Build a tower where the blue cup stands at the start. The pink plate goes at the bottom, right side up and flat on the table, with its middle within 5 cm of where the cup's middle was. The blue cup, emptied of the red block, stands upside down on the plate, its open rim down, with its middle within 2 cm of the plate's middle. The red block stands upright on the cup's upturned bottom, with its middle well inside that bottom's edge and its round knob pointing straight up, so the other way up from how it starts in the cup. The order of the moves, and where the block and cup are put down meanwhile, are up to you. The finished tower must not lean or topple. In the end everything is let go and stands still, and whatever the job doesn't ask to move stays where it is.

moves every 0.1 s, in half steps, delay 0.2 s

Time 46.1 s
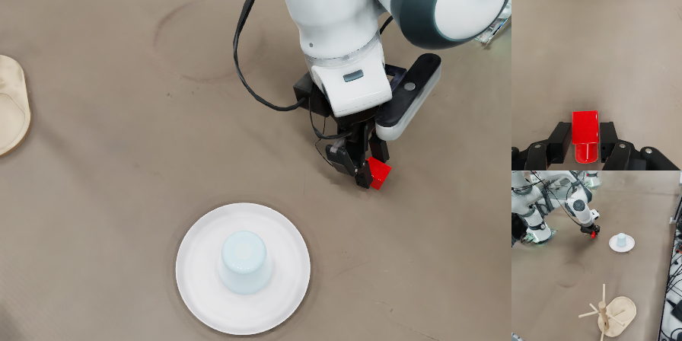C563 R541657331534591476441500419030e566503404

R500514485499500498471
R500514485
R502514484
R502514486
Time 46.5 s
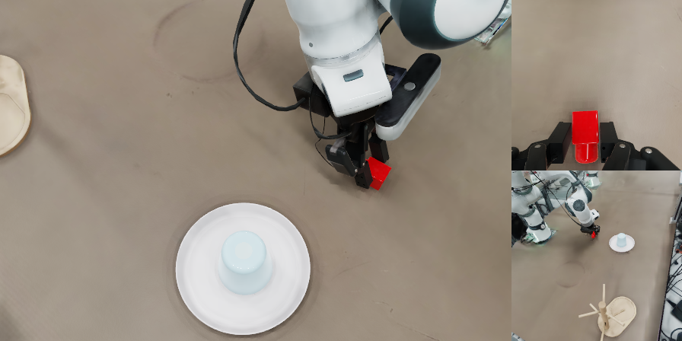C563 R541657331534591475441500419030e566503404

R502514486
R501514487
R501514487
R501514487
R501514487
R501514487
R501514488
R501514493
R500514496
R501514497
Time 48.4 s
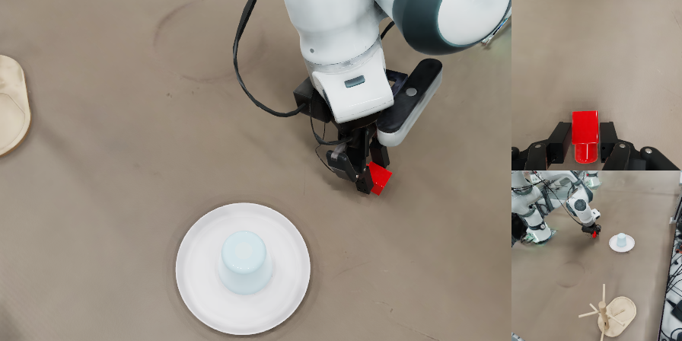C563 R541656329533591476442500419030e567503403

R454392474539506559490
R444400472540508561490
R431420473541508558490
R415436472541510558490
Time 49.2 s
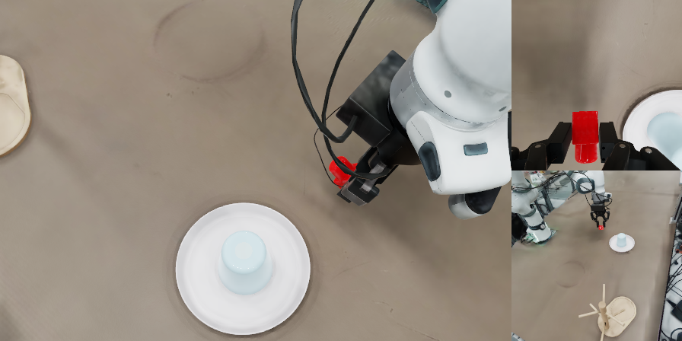C563 R528637317480597512445499417029e578501400

R382466432542512567490
R385464433540512566490
R386462434535510565490
R388456436535510565490
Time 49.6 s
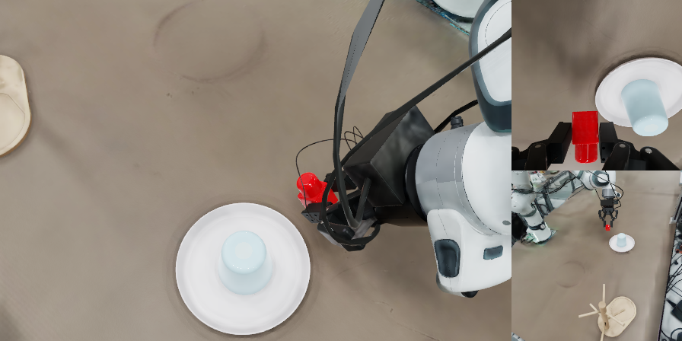C563 R515633309454582532444501417029e574509385

R398456442529510561490
R409456446525510557490
R423468455518510547490
R434478464514508542490
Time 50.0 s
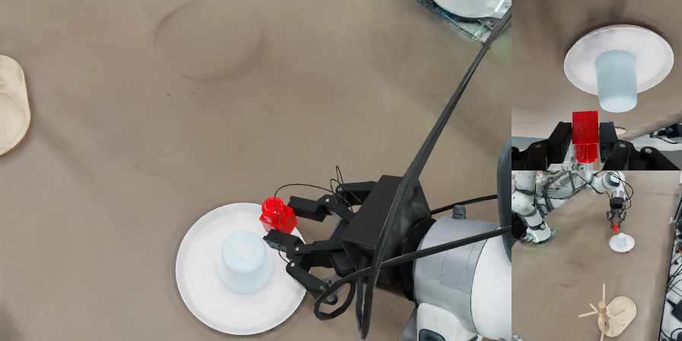C563 R503631301435561545444502417029e573524369

R448490477507508532490
R459500487504508524490
R469494494500508520490
R472484497497508519490
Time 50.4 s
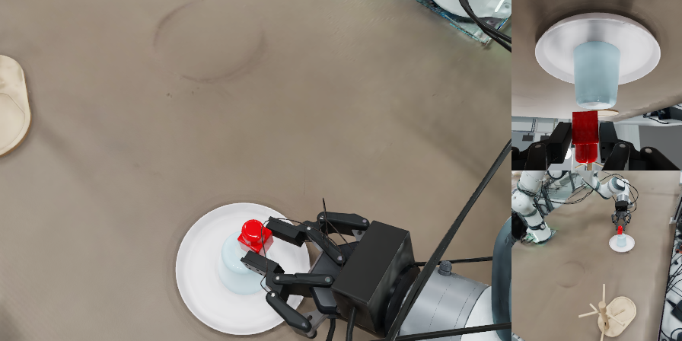C563 R497634296428548550444502417029e574536360

R475478498496506517490
R478478499496506515490
R478478501496506515490
R478478501496506515490
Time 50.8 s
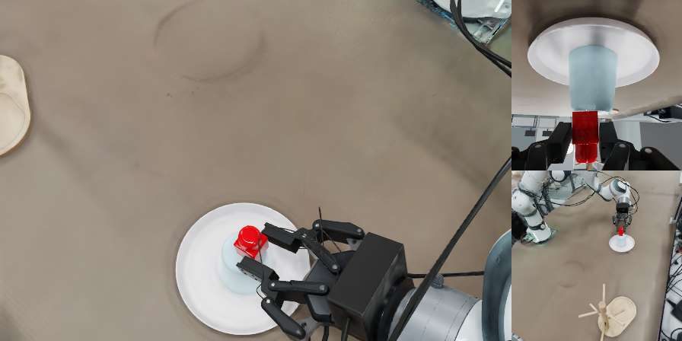C563 R496636295428546551443502418029e574540358

R478478501496506515490
R478478501495506513490
R479478503495504513490
R481478502495504513490
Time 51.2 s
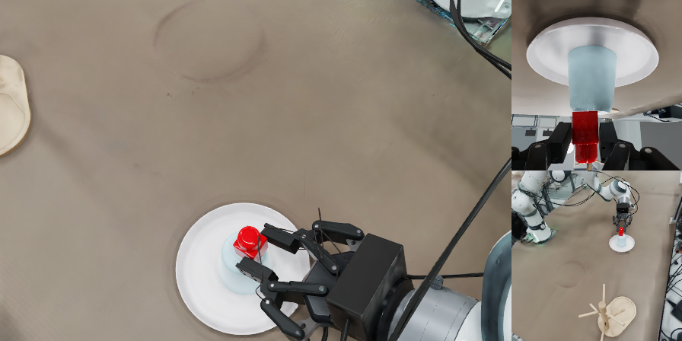C563 R496636295428546552443502418029e574540358

R481478502495504513490
R481478502495504513490
R481478502495504513490
R481478502495504513490
R481478502497504512490
R486480502500504509490
R491484504501504506490
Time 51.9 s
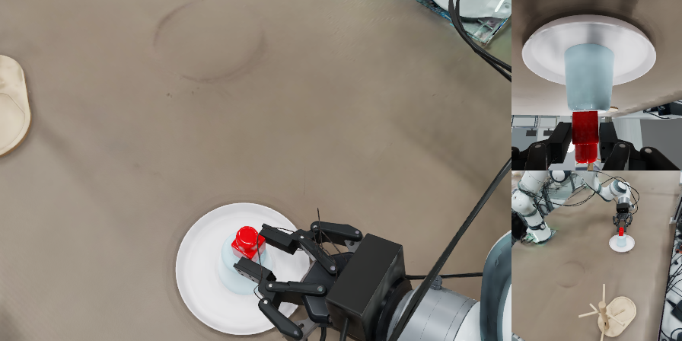C563 R495635295427545551443499418029e574540358

R495486502
R496488502
R496488502
R496488502
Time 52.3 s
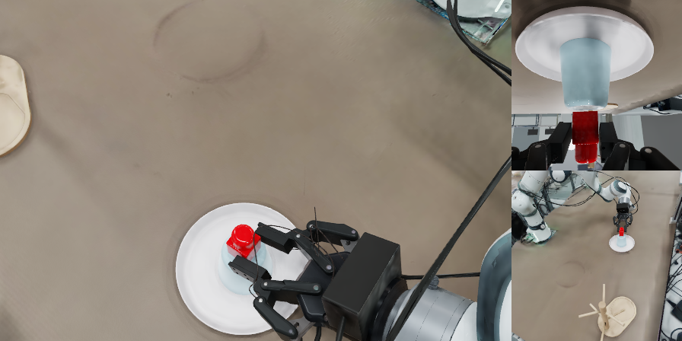C563 R494635295426543552442498419029e574540357

R496488502
R495492504
R493498503
R495504502
R495508502
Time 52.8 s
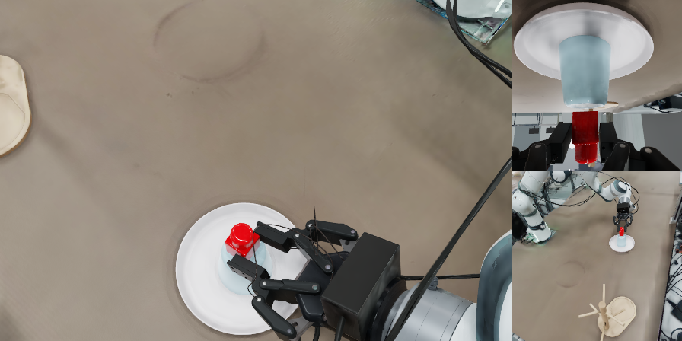C563 R493634295426543552441497419029e574541357

R496506502500500500523
R498502501500500500523
R498500501500500500523
R497498499500500500516
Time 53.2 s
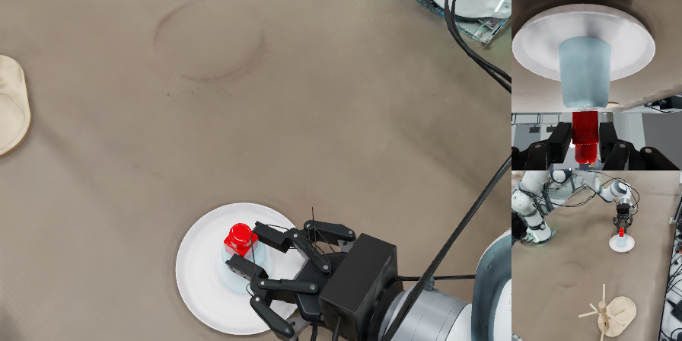C563 R493635296426542552441497419032e574542357

R497498499500500500510
hold
hold
hold
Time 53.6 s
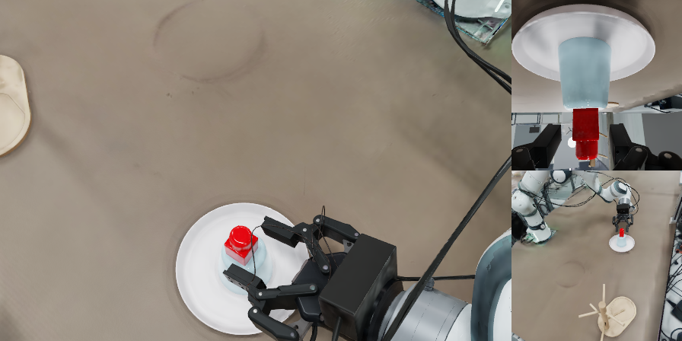C563 R493635296426542552441497419052e574542357

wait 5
R505496498
R512490493
R531474480499500498511
R547458468499500498511
R562432462501500497509
R569410459
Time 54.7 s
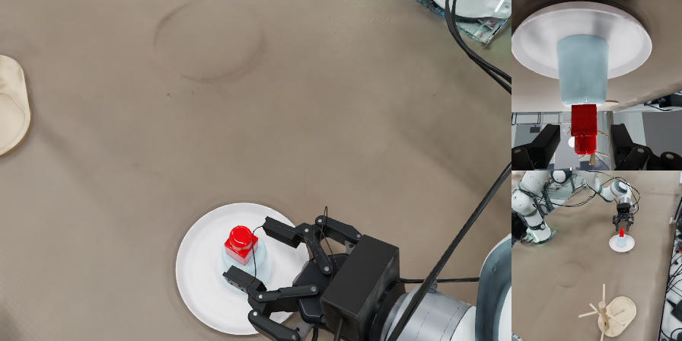C563 R494633294426542552441496419057e574542357

R561418469
R548432479501500493500
R531460495500500491500
R518482505502500490500
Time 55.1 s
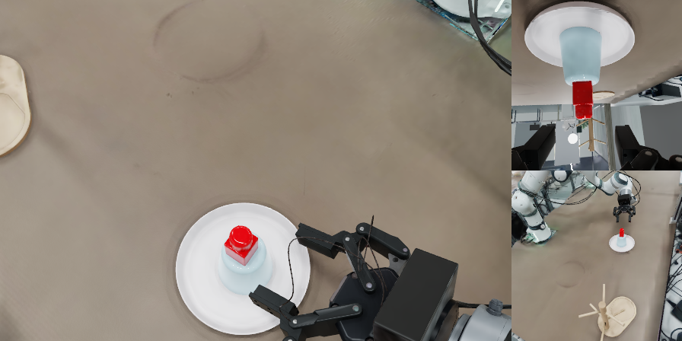C563 R501622288424540552442495419063e578541356

R513494510503500492500
R511498510503500492500
R513500510503500492500
R513500510503500492500
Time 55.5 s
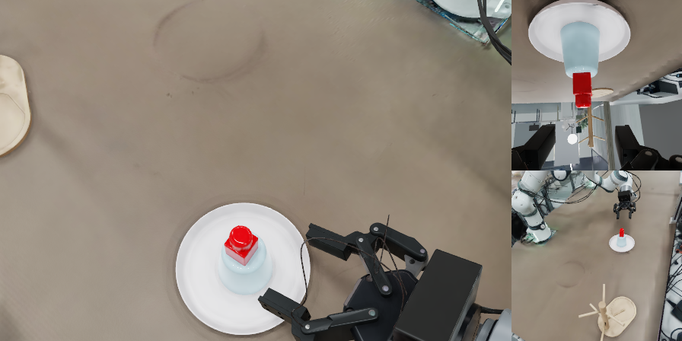C563 R503619287424540552442494419063e579540356

R513500510503500492500
R513500510503500492500
R513500510503500492500
R510498509501500493500
R508494508
R505494507
R504494505
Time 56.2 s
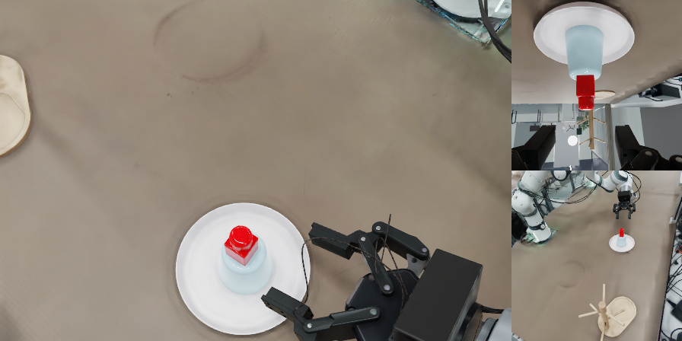C563 R504619287426542552441497419063e579540356

R502496505
R502498505
R502498505
R502498505
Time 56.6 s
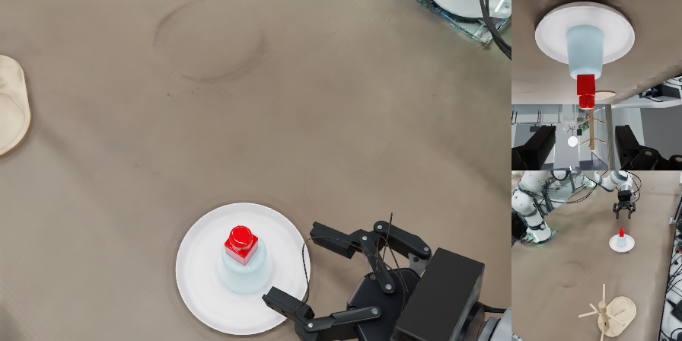C563 R504619287426542552441497419063e579539356

R502498505
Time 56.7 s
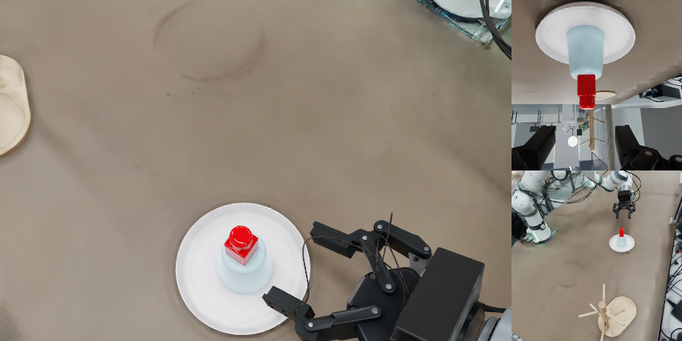C563 R504619287426542552441497419063e579539356

done
